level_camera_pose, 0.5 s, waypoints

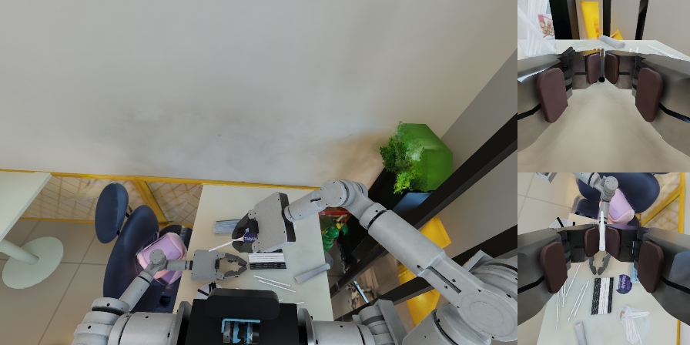R -58 823 355, -57 82 8, -10 -17 98, 19. L -27 1293 411, 99 14 4, 3 4 -100, 20. Camera 1335, 2 77 64, 100 -3 0
R486706339443582508490483598019 L493823353599514504503504400020

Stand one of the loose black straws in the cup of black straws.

R486706339443582508490483598018 L494825353599513505504504400030
